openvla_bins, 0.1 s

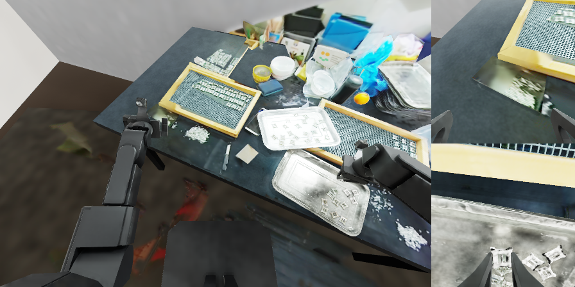R 450 121 580, 0 50 87, 92 34 -20, 19. L -250 -93 634, -8 -48 87, 99 7 13, 99. Base. Camera 602, 0 -49 -87

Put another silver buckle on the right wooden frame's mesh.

141 116 129 131 128 125 12 128 128 128 128 128 128 252 128 128 128
